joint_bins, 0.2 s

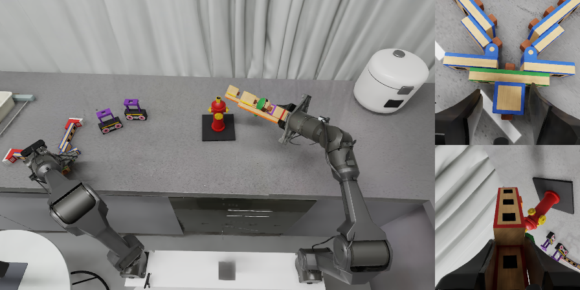R joints 3 75 -77 38 42 88, 389 -178 257, 77 45 -45, -62 39 -68, 31. L joints 50 97 -72 -9 40 11, 288 607 42, 37 35 -86, 69 -72 1, 55. Camera -145 11 870, 55 1 -83, 3 -100 0

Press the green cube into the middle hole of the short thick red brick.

128 128 128 128 128 128 0 128 132 127 128 128 129 141
